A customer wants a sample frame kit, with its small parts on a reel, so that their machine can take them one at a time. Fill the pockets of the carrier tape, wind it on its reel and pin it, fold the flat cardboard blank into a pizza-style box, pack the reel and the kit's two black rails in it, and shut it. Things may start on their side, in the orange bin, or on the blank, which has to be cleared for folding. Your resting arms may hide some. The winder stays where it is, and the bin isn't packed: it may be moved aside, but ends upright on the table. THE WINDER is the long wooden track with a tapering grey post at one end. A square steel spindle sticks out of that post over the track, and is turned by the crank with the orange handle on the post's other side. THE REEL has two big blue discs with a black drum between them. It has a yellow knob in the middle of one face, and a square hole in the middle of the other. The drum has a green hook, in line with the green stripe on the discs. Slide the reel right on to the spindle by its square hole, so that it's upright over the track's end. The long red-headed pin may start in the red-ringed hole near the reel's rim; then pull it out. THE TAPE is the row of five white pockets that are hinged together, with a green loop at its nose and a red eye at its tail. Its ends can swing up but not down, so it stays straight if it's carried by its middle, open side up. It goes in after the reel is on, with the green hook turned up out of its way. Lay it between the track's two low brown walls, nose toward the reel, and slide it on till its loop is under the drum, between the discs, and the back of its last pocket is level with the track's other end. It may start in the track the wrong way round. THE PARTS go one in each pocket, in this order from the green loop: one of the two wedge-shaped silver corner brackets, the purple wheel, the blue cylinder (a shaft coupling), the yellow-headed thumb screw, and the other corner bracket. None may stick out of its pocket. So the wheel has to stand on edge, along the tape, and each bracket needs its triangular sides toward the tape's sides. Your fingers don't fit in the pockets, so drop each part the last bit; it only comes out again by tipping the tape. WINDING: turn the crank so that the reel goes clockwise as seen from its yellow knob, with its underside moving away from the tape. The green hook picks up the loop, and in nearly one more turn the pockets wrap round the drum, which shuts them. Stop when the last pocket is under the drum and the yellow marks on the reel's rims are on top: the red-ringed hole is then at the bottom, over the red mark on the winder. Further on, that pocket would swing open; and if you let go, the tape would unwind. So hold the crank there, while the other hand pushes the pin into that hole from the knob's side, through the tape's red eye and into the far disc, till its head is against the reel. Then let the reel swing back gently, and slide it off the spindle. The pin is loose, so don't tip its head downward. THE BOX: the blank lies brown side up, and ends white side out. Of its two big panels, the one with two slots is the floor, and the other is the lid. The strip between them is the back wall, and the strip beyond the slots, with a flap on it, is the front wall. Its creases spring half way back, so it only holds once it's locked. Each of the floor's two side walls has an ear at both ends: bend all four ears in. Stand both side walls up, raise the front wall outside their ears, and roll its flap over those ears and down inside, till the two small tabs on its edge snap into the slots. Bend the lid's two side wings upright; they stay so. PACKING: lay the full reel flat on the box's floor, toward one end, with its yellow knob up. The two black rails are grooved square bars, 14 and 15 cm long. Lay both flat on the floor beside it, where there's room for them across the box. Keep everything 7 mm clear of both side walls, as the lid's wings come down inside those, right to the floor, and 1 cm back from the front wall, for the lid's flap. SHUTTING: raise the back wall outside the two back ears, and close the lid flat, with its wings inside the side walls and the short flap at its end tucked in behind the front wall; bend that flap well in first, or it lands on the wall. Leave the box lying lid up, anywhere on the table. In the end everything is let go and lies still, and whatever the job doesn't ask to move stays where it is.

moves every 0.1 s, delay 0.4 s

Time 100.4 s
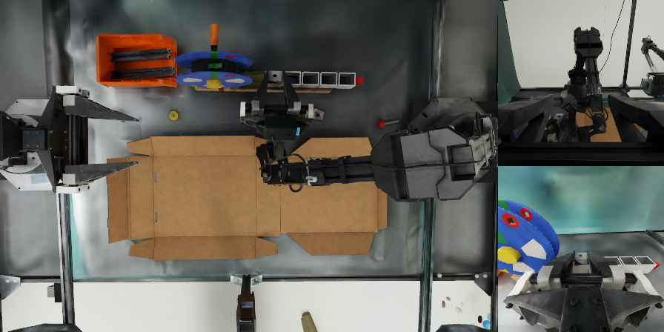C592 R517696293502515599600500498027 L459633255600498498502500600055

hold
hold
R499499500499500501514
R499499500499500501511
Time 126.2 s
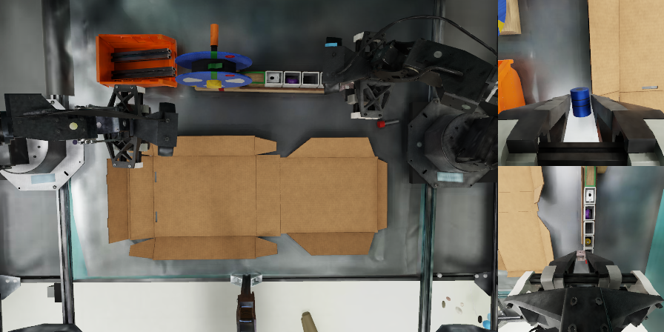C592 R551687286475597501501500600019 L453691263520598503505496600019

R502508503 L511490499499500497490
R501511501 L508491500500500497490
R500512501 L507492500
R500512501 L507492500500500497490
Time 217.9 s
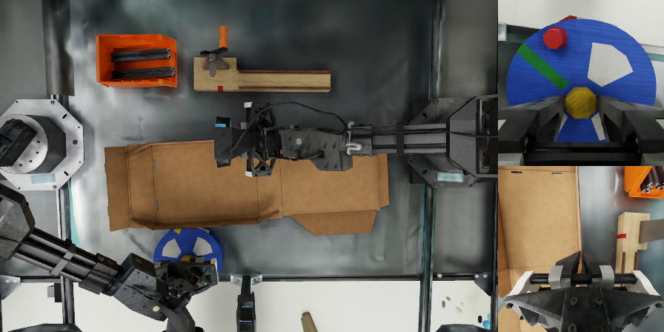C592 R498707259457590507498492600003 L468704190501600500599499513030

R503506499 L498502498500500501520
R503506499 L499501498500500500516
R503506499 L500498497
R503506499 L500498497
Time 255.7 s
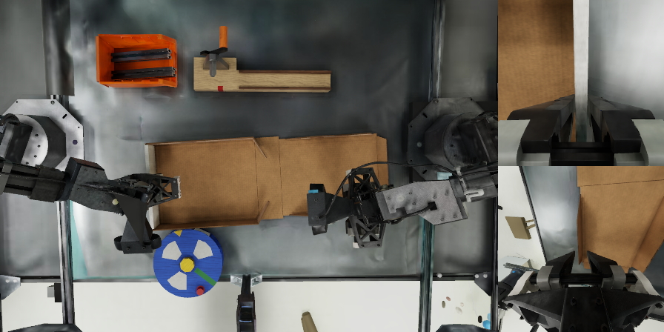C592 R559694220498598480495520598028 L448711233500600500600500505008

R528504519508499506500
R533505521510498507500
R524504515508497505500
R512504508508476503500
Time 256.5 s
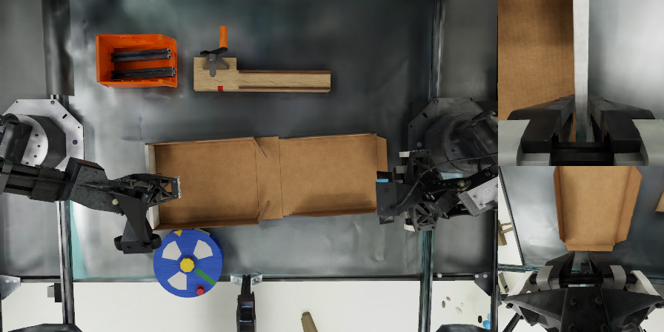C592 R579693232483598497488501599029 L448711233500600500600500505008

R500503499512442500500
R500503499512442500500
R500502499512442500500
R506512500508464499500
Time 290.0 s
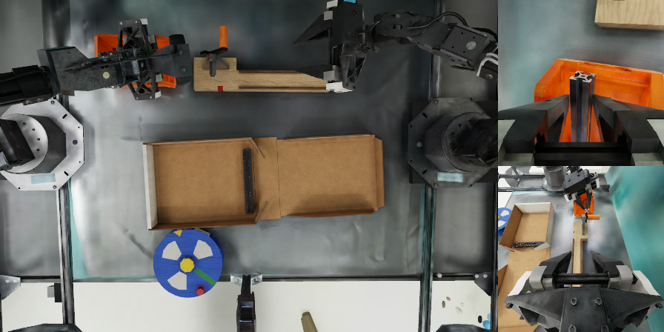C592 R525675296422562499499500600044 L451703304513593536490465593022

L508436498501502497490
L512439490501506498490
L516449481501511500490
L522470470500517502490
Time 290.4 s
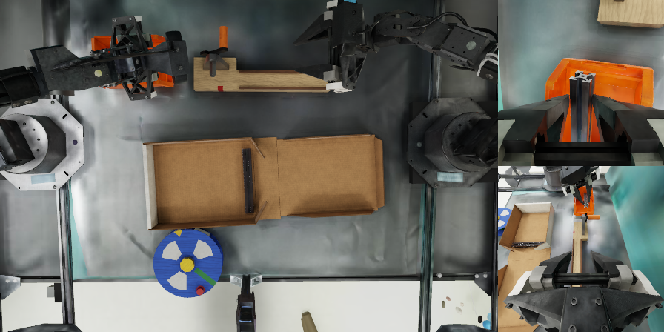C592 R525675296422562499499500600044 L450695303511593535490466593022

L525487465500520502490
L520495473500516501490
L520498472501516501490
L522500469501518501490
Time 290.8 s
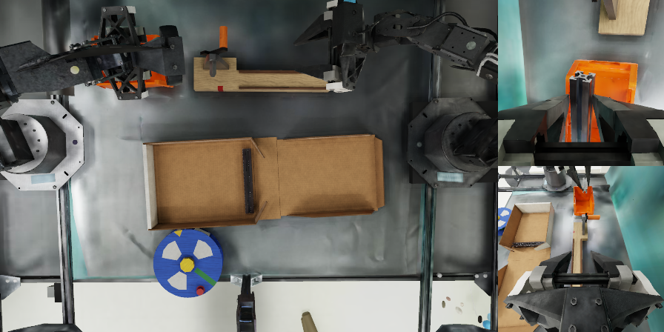C592 R525675296422562499499500600044 L453677298513593534500466594022

L520499474501515501490
L521499472501516501490
L523500469501518501490
L519499474501516500490
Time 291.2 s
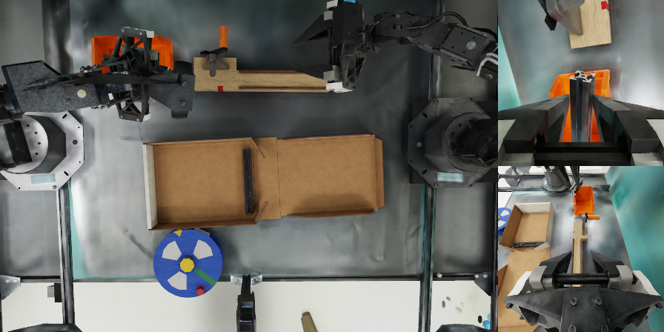C592 R525675296422562499499500600044 L458678288516594531520466592022

L521499471501517500490
L523500469501518500490
L520499473501515500490
L521499469501517500490
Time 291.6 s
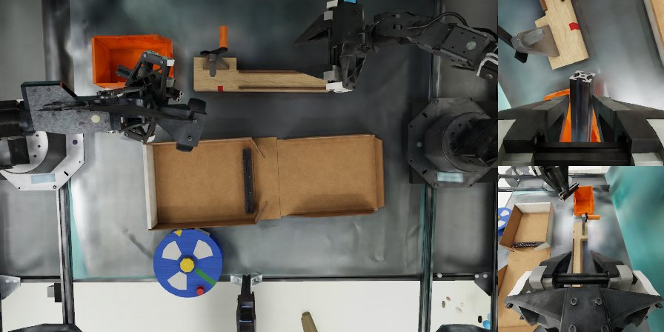C592 R525675296422562499499500600044 L464680278519594528538466586022

L523500467502519500490
L520499472501515500490
L520499469502516500490
L522499467502518500490
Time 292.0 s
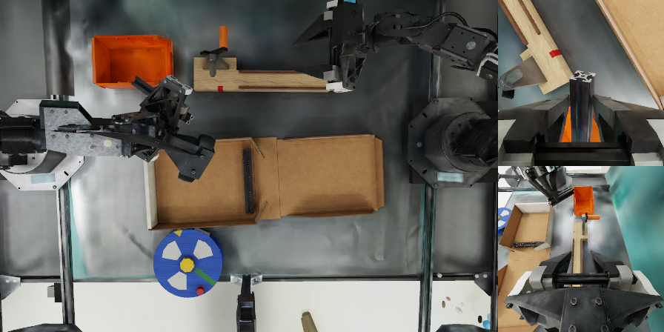C592 R525675296422562499499500600044 L468681271521594526552467579022

L519498472501516499490
L520498469501517499490
L522500467502518499490
L519499472501515499490
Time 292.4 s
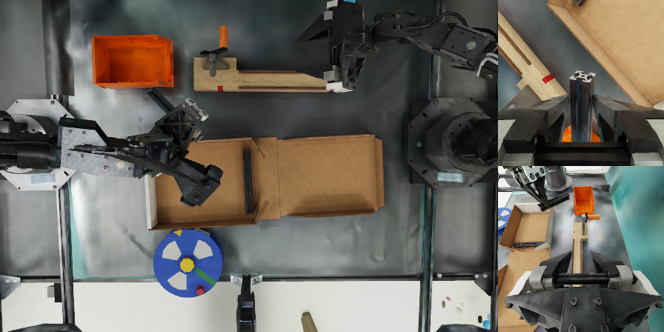C592 R525675296422562499499500600044 L473683261523594524566467568022

L520498467502517498490
L522498466502518498490
L519498471502515498490
L519498467502516499490
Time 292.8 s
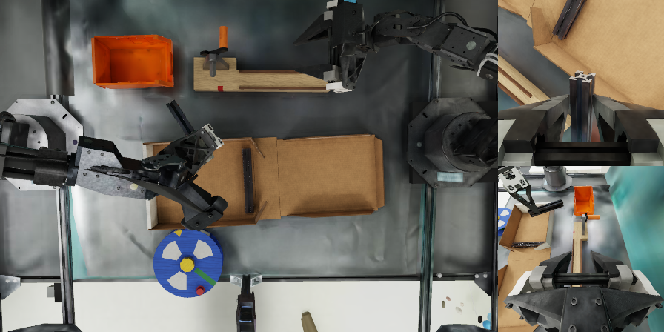C592 R525675296422562499499500600044 L478685252526594521578467553022

L522498464502519499490
L518497471501515498490
L519497467501516498490
L521498464502518498490
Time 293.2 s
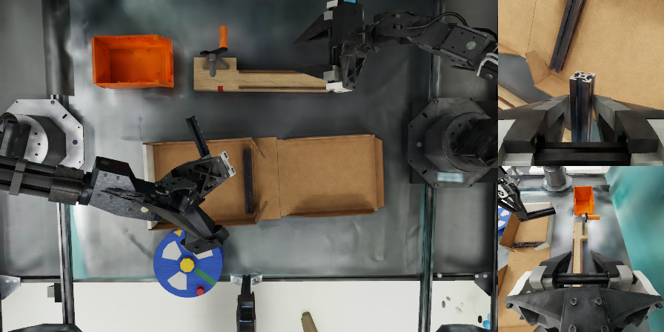C592 R525675296422562499499500600044 L484687241529594518587466535022

L518498469502515498490
L513505476501511497490
L510511483500507497490
L509514487500506498490
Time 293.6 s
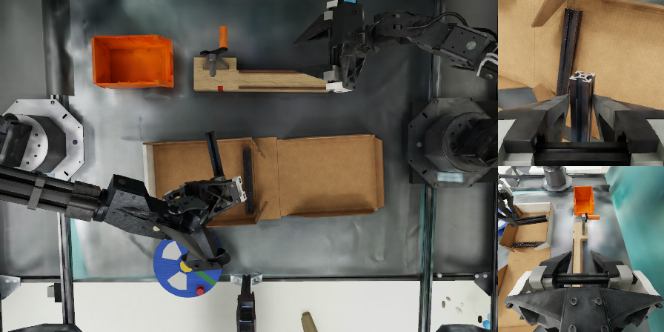C592 R525675296422562499499500600044 L489690232531594515593467516021

L505508490500504498490
L503507493500503498490
L502507494
L500508495
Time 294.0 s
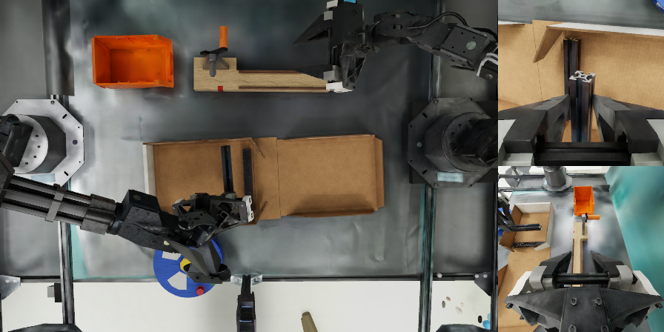C592 R525675296422562499499500600044 L493695227533593513594466507021

L500506495
L500505495
L500505495
L500505495
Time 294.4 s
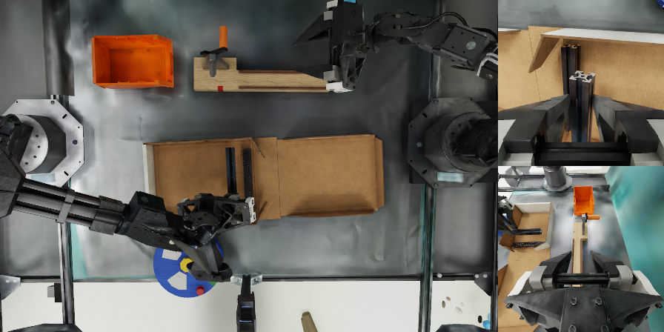C592 R525675296422562499499500600044 L493699226534593513593465505021

L499505495
L500501495
L500498495
L500496495
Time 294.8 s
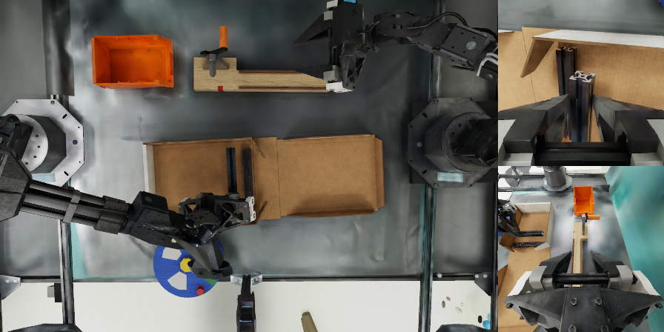C592 R525675296422562499499500600044 L494702226534593513593465505021

L500496495
L500497495
L500496496
L500497497
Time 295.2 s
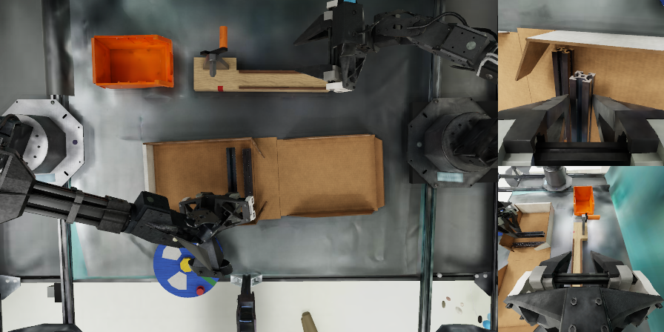C592 R525675296422562499499500600044 L493703226534593513593465505021

L501497499
L501497500
L501497500
L501497500
L501497500
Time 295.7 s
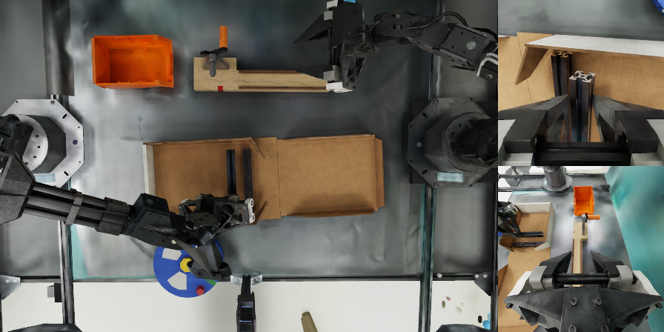C592 R525675296422562499499500600044 L493703225535593513593465504021

L501497500
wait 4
L501506500
L501511499
L501512500
L499516501
L497519501
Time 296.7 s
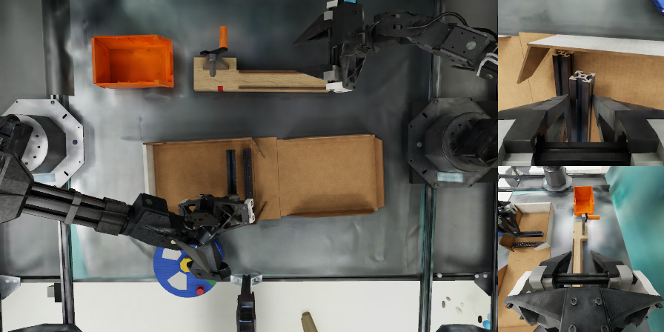C592 R525675296422562499499500600044 L493703225535593513593464504021

L496519502
L496518502
L497515501
L496516501
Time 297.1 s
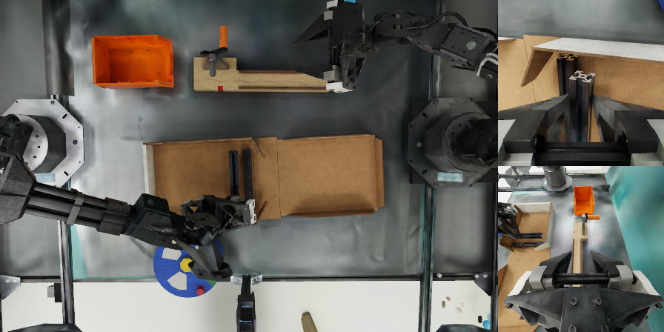C592 R525675296422562499499500600044 L495704224537592512592462504021

L496517501
L496515501
L496513501
L496511502
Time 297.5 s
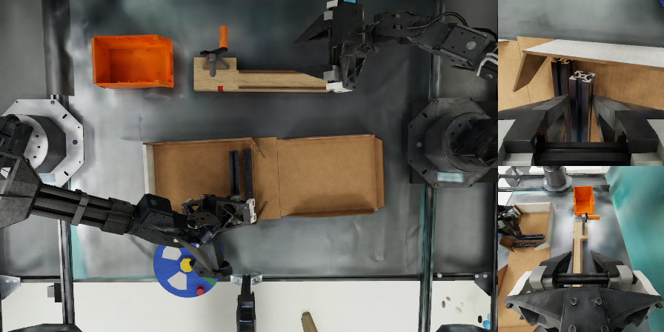C592 R525675296422562499499500600044 L495706224537592512592462504021

L496510502
L496510501
L496510501
L497507501
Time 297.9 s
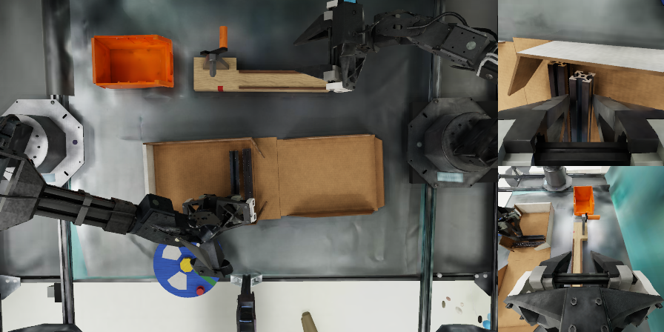C592 R525675296422562499499500600044 L495708224537592512592462504021

L498504501
L499502500
hold
hold
hold
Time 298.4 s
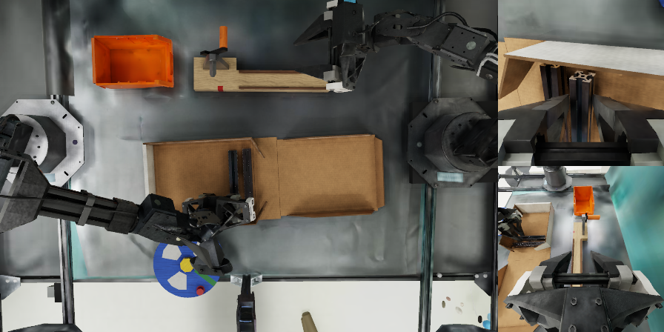C592 R525675296422562499499500600044 L494710224536593512593464504021

hold
R490501495501494497500 L500500500500500500514
R481501490503487493500 L500500500500500500509
R475501486504483492500 L498485500500500500506
R474502483504481492500 L496470499
R480501487503486494500 L498468498
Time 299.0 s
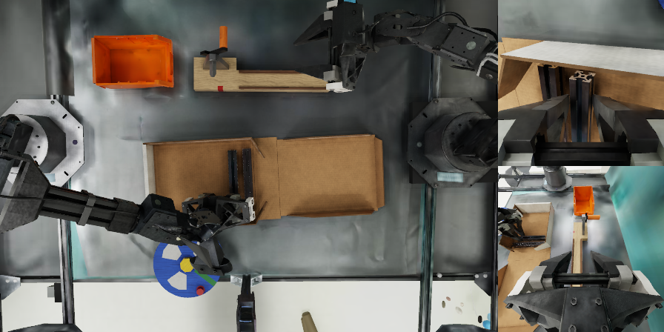C592 R525676296423563498498500600044 L494710225535593512593464504022

R481500489503486495500 L495462495499500500521
R479500488503484495500 L492458493498500501521
R481499489502486496500 L494461493498501500513
R483499489501487497500 L486468490497500502500
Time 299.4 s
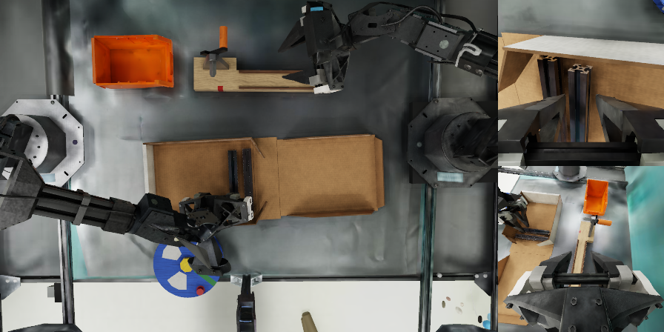C592 R518677293430570488481498598044 L492707225534593514594466505029

R482499490501487497500 L476473487496500505500
R481499489501486497500 L469473484495500507500
R486497491501490499500 L477481489496500505500
R486498490501490499500 L477486486497500505500
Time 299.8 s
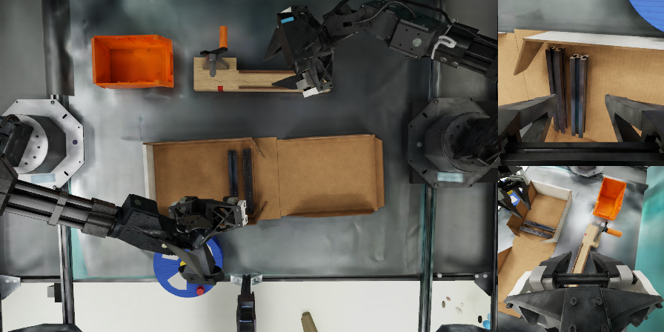C592 R512678290437575479465497594044 L488697224530594513595469506049

R484498490501488499500 L473489481497500506500
R481498488501485499500 L467487475497500507500
R486497491500489500500 L476491481498501504500
R486496491500490500500 L480493479498500503500
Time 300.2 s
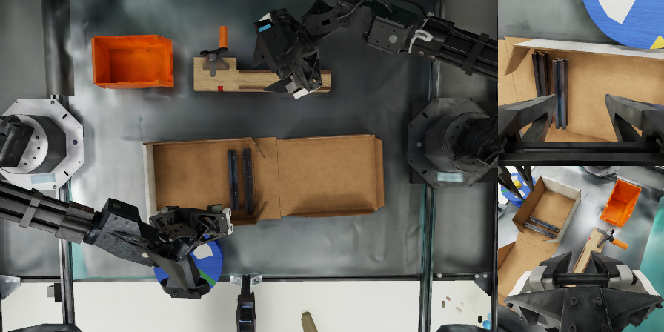C592 R508679287443577471454499589044 L479690220523597509597476508049

R484496490500488500500 L479494475498499503500
R482497487500485500500 L476494468498500504500
R487496489500489501500 L483494474498501502500
R486496489499489501500 L488495472497501502500
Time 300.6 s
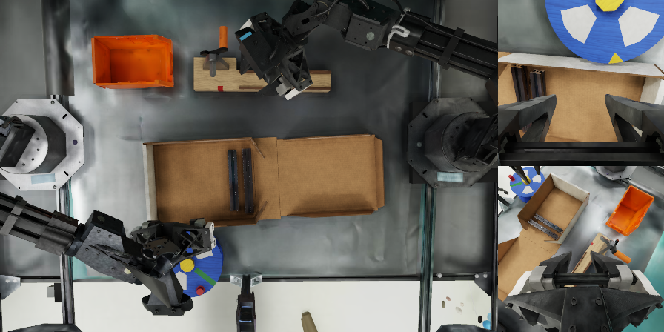C592 R502679285450578463441501581044 L470688213516599506598483509049

R483495490499488501500 L492498468497500503500
R481497488498486501500 L491500461497500504500
R481496486498485502500 L504508463497500506500
R481495485498484502500 L519514471496500507500
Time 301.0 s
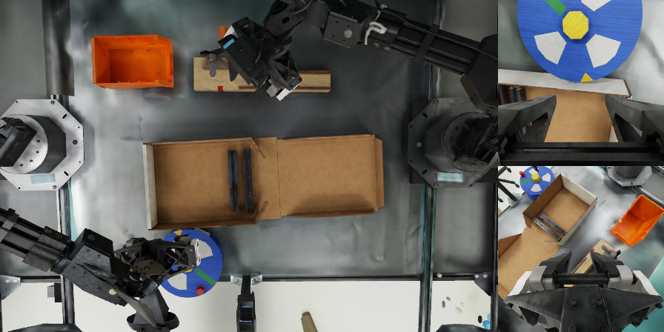C592 R498680282456578456431502572044 L462688204511599505599488510049

R481494486497484502500 L531517478496499507500
R478494484496482503500 L524510488497499504500
R475493482495480504500 L514501494
R482492486496486504500 L506496497
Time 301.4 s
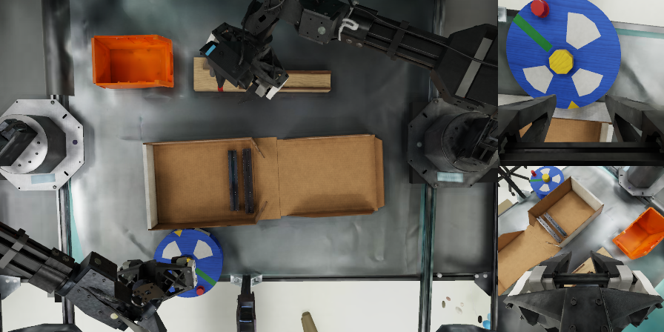C592 R492681279465577447420504560044 L461691192504600502599496510049

R484493485496487504500 L504495497
R483491487496488505500 L504496498
R483492487496487505500 L504496498
R488490489497491504500 L503496499
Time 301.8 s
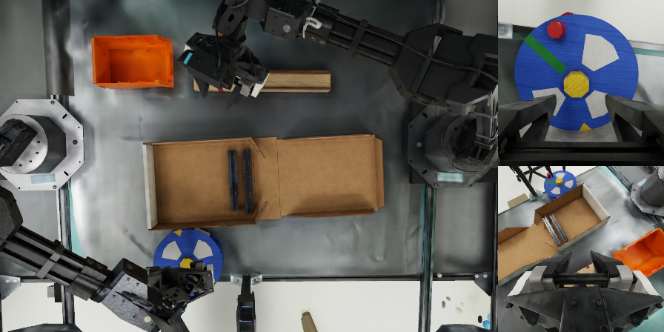C592 R486682276474574438411506545044 L466695189500600501599500512049

R490490490497492504500 L502498500
R491489491497493505500 L502499501
R491490490497493504500
R491489490497493504500
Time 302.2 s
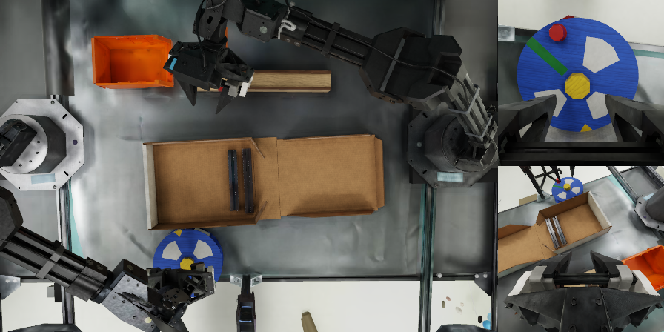C592 R480683273481570431405506532044 L467694189500600500599500511049

R491489490497493504500
R492489490498493504500
R493488490498494504500
R496487492499496503500
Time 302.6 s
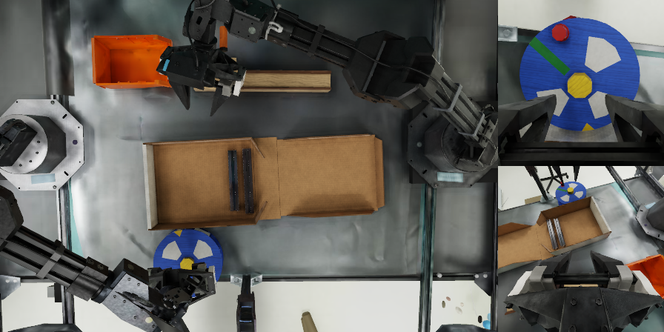C592 R477683272485567428403505525044 L467694189500600500599500511049

R498488493499497503500
R499488494500498503500
R499488494
R499488494
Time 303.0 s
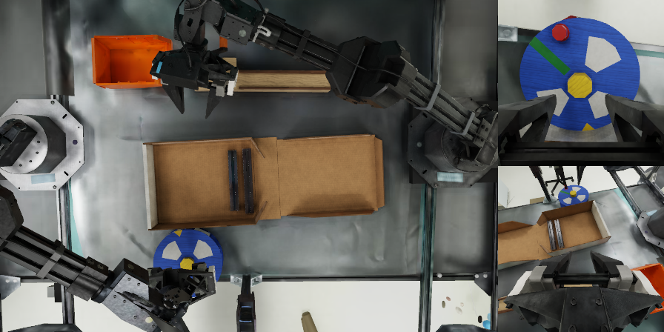C592 R475684271488565425402504520044 L467694189500600500599500511049

R499488494
R499488495
R499489497
R499489499
R500491501
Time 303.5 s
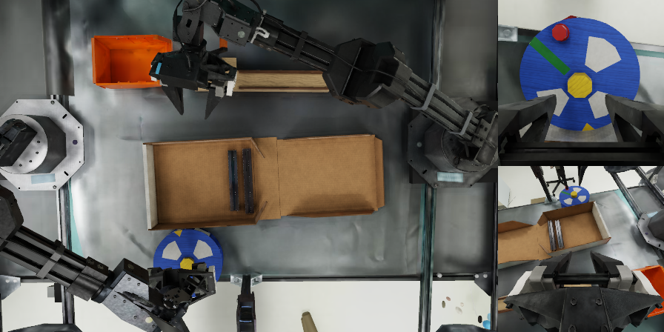C592 R475684270488565425402504518044 L467694189500600500599500511049

R500493501
R500497501
hold
hold
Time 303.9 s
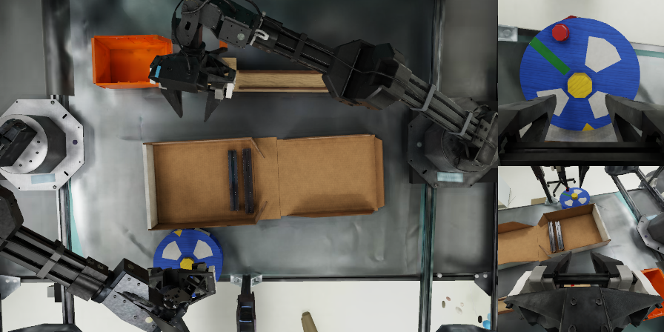C592 R475682269488565425402502518044 L467694189500600500599500511049

R500503501
R500504501
R500504501
R500504501
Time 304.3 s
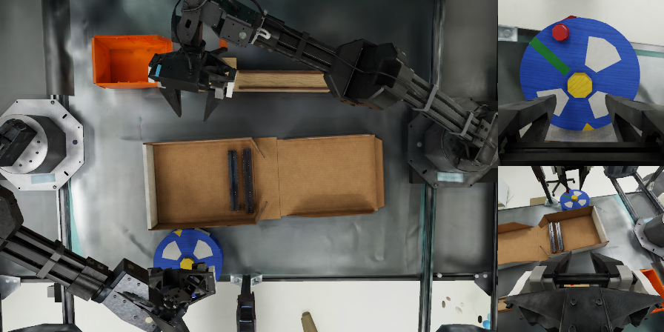C592 R475680269487565425402501517044 L467694189500600500599500511049

R500504500
R500504500
R500504500
R500504500
R500503500
R500502500
hold
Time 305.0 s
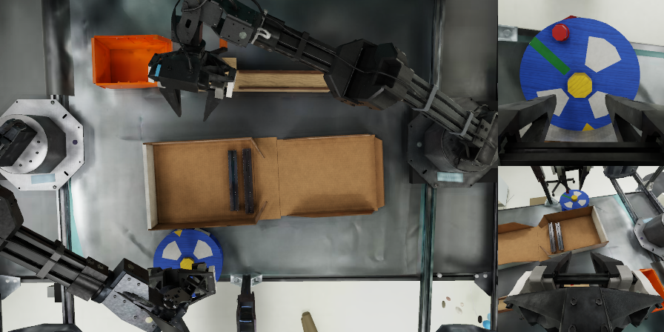C592 R475680269487565425402501517044 L467694189500600500599500511049

hold
L501505499
L502510499
L502514499
L500515499
L499516501
L498512502
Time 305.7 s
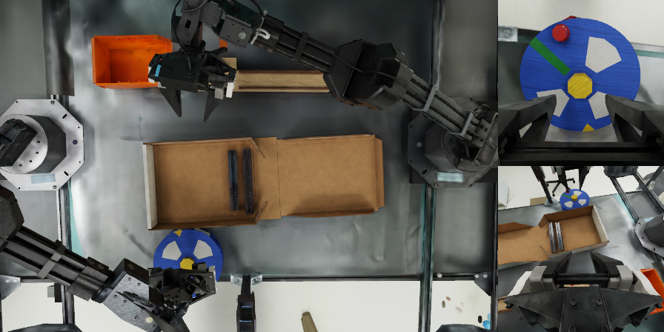C592 R475680269487565425402501517044 L468695189500600499599500511049

L497511502
L496512503
L497513503
L497513503
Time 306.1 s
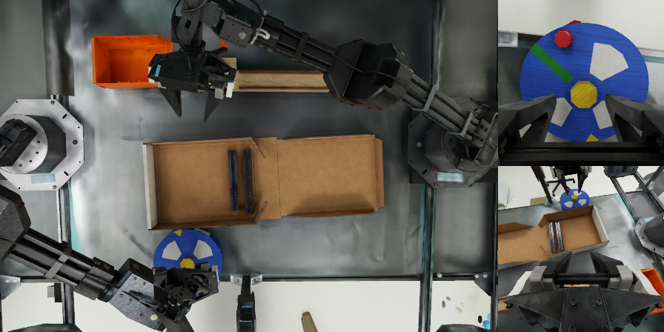C592 R475681269488565425402501517044 L469698188501600499599499511049

L496513503
L496510503
L497506503
L496505503
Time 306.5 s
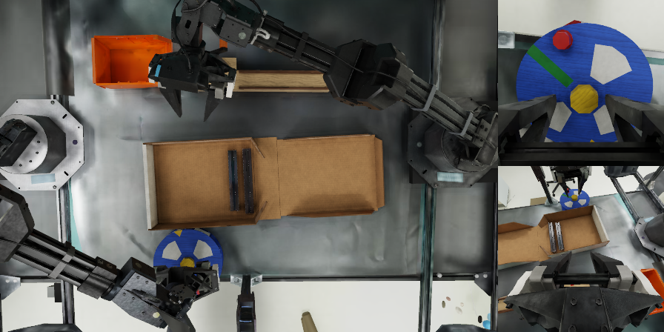C592 R475681269488565425402501517044 L469701188501600498599499511049

L496504503
L497504503
L497504503
L498503502
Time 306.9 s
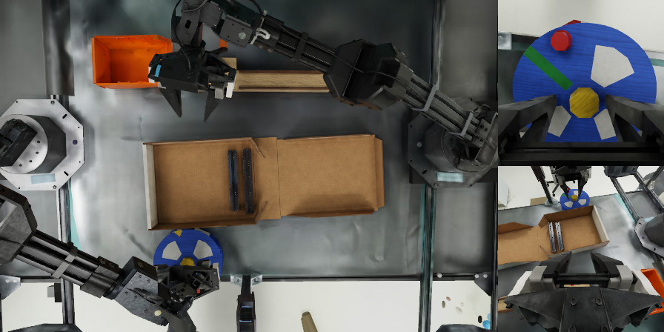C592 R475681269488565425402501517044 L469702188501600498599499511049

L499502502
hold
hold
L499500500500500500460
L500500500500500500460
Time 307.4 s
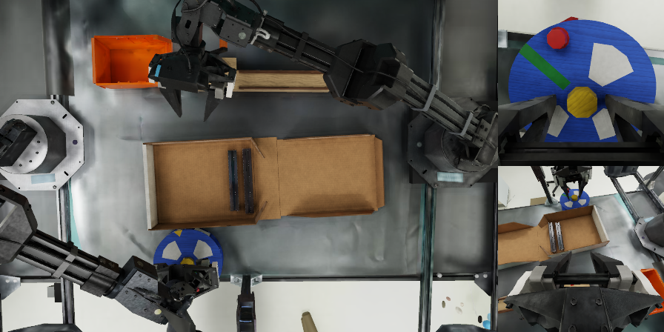C592 R475681269488565425402501517044 L468703188500600499599500511049

L501500500500500500464
L500500500500500500472
L500500500500500500472
L500500500500500500472
